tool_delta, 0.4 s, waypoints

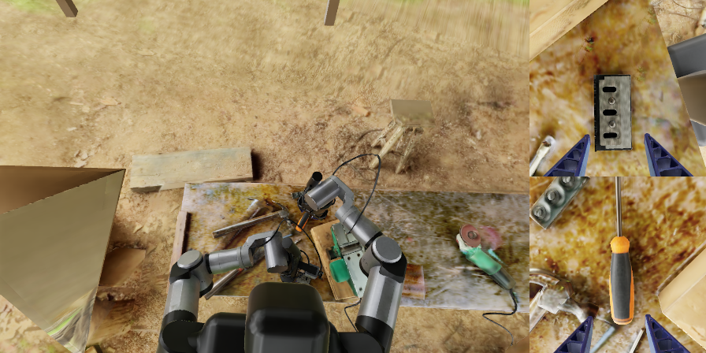R 184 1227 407, -4 99 13, 85 11 -51, 44. L 135 1253 171, 39 91 -16, -35 -1 -94, 46. Camera 1327, 1 91 43, 100 -1 0

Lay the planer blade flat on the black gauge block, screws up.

R500500500500500500501 L507498472501500501501
